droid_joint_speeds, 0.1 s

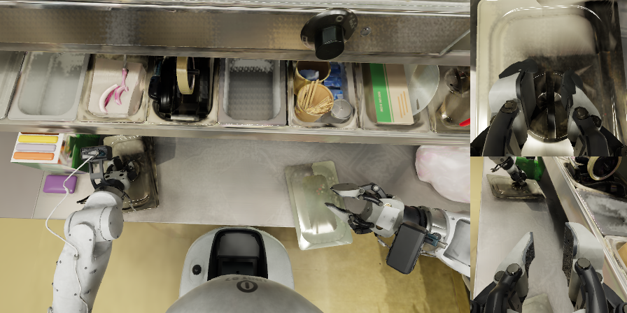R joints 17 20 -5 -137 -30 -46 -11, 282 -162 310, 30 95 -10, 88 -24 40, 28. L joints 106 -57 -102 -132 59 22 -58, 397 377 48, 75 13 -64, 17 -99 -1, 21. Camera 239 24 762, 26 1 -97, 3 -100 0

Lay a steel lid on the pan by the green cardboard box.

[0.00, 0.00, 0.00, 0.00, 0.00, 0.00, 0.00, 0.77, 0.02, -0.08, 0.13, 0.20, 0.06, -0.06, 0.25, 0.81]
